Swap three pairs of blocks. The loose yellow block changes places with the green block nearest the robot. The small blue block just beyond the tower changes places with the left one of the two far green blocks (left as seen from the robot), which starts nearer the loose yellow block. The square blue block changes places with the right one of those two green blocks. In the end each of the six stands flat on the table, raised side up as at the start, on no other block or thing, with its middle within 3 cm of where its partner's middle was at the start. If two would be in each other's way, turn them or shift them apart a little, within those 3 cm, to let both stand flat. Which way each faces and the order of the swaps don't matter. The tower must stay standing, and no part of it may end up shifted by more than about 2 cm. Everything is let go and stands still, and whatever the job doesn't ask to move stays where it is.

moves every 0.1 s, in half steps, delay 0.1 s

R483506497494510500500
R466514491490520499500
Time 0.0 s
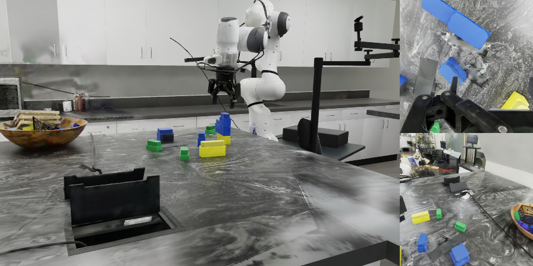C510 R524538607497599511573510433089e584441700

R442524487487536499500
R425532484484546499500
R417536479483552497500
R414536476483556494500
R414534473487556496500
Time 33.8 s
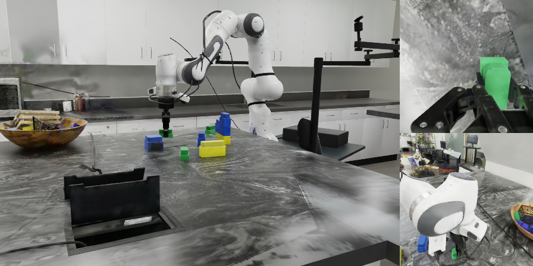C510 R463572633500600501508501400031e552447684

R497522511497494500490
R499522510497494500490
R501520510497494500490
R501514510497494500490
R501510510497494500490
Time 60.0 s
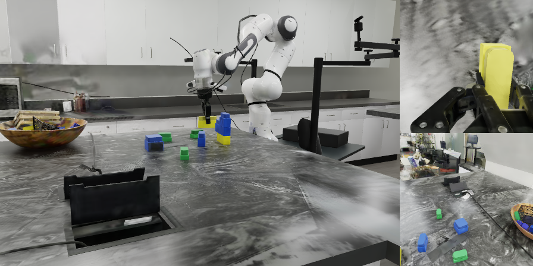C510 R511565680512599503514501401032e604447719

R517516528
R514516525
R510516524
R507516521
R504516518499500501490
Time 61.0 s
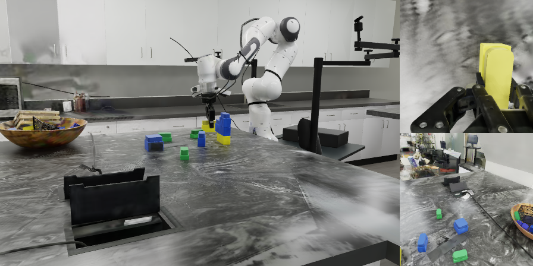C510 R515571683510599501514500401032e607449720

R496510516
R496508516
R496506516
R496504516
R496504516
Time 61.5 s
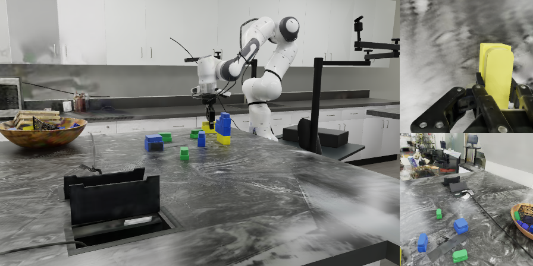C510 R515572683510599501513500401032e607448720

R496504513500498500540e500500503
R499504507500498500540e499500504
R500502503500498500540
R501502499500500500540
R501500496500500500538
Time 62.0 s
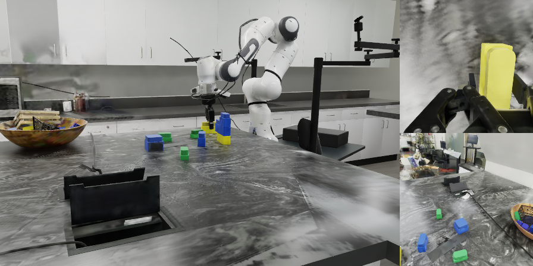C510 R514572686510599502514500401055e607448720

R501500496500500500529
R500500497500500500519
R500500497500500500509
hold
R501500496
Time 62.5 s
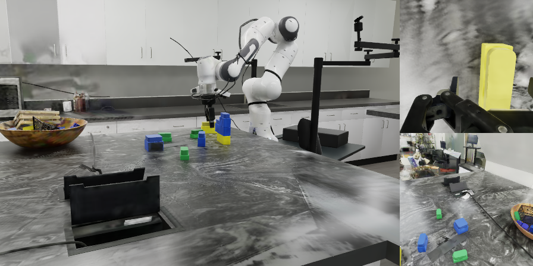C510 R515572686510599502514500401089e607448720

R501500496
hold
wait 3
R494480497
R490462493500498500500
R473444479500492503500
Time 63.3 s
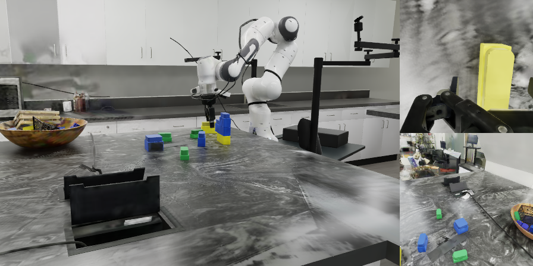C510 R514572685510599502515500401089e606448720

R460430469500488503500
R455432455499482504500
R453440445499478504500
R459460436500476503500
R465478433500474500500
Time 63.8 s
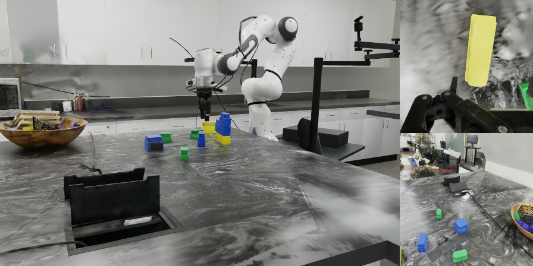C510 R506563678504600501523500403089e604448722

R469492432500474500500
R469502432497474500500
R473508433497476500500
R476510436497476500500
R480510441497476500500
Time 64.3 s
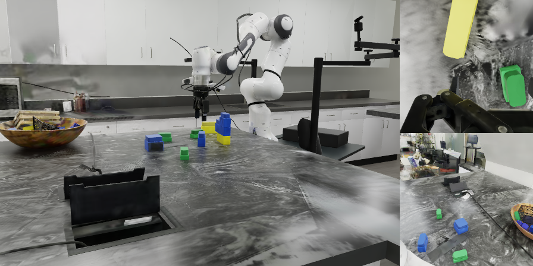C510 R501562668500600502537501407089e596445720

R483508446496478499500
R489504458497482497500
R492502463497484497500
R492502466497486497500
R493500467497488497500
